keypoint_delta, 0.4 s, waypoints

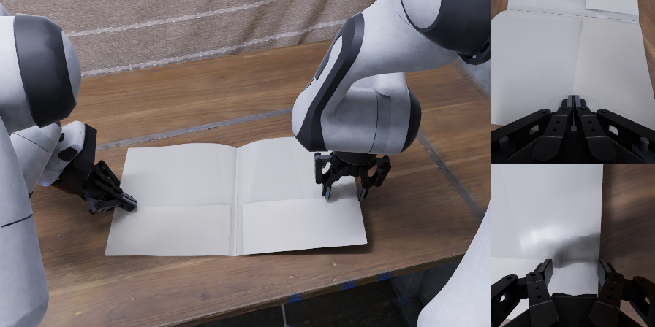R 187 802 749, -6 100 2, 100 6 -1, 55. L -230 832 749, 68 73 8, 13 -1 -99, 1. Camera 855, 0 70 72, 100 0 0

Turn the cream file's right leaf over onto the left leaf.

R481466491499499496499501496 L504528499495504502497504493
